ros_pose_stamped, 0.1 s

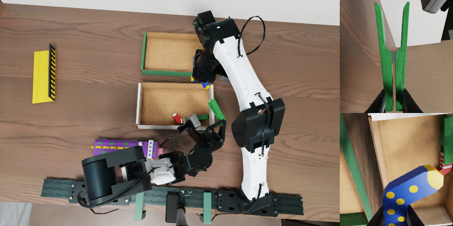R 394 -56 154, -5 16 -99, -100 2 5, 18. L 238 -137 151, 82 -55 -15, 4 -20 98, 15. Camera 10 23 925, 31 1 -95, 6 -100 1
right_pose: {position: {x: 0.3937, y: -0.0556, z: 0.1538}, orientation: {x: -0.694, y: 0.715, z: 0.073, w: 0.037}}
right_gripper: {position: 0.0180}
left_pose: {position: {x: 0.2377, y: -0.1374, z: 0.1514}, orientation: {x: 0.693, y: 0.308, z: 0.345, w: 0.554}}
left_gripper: {position: 0.0150}

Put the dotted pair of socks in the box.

right_pose: {position: {x: 0.3924, y: -0.0339, z: 0.1690}, orientation: {x: -0.703, y: 0.704, z: 0.085, w: 0.054}}
right_gripper: {position: 0.0000}
left_pose: {position: {x: 0.2446, y: -0.1360, z: 0.1467}, orientation: {x: 0.696, y: 0.303, z: 0.349, w: 0.549}}
left_gripper: {position: 0.0000}
